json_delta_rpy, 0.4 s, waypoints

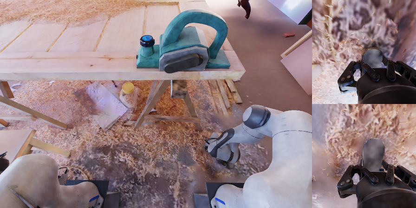R 319 -486 21, -1 3 -100, 75 -66 -3, 75. L 43 744 8, -1 11 -99, -100 5 2, 68. Camera 58 -1 1151, 55 1 -84, 1 -100 -1

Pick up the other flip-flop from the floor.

{"right": {"position": {"x": -0.9, "y": 70.0, "z": 20.0}, "rotation": {"roll": 2.0, "pitch": 5.6, "yaw": 11.7}, "grip": 0.39}, "left": {"position": {"x": 1.8, "y": 5.4, "z": 0.2}, "rotation": {"roll": 0.5, "pitch": -1.1, "yaw": 0.1}, "grip": 0.32}}
